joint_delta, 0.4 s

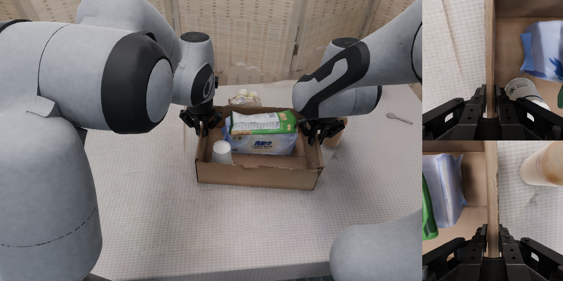R joints -28 8 24 -141 -6 149 -35, 476 -284 108, -1 0 -100, -18 -98 0, 13. L joints -21 21 2 -121 -1 142 -54, 545 54 108, 0 0 -100, -18 -98 0, 11. Camera -112 44 825, 65 -2 -76, -7 -100 -3

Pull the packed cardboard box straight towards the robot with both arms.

R492420506407561522449487 L485433498404503530481489
